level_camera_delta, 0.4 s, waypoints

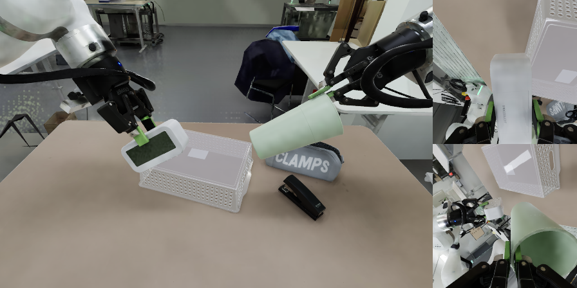R 196 193 393, -83 55 -6, 50 69 -52, 4. L -140 285 387, 50 82 -27, 17 22 96, 48. Camera 484, 1 62 78, 100 -2 0

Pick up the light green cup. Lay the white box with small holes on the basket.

R441478537528491542496 L541499544464463498460
